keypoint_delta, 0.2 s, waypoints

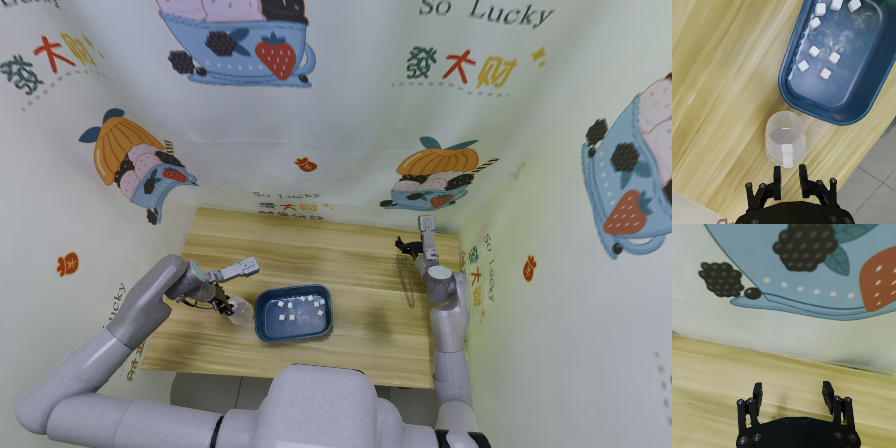R 244 1039 476, -9 60 79, 99 1 11, 70. L -322 1018 265, 12 99 6, 51 -1 -86, 21. Camera 1181, 0 89 46, 100 0 0

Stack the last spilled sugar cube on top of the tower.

L482465507503500499497500507
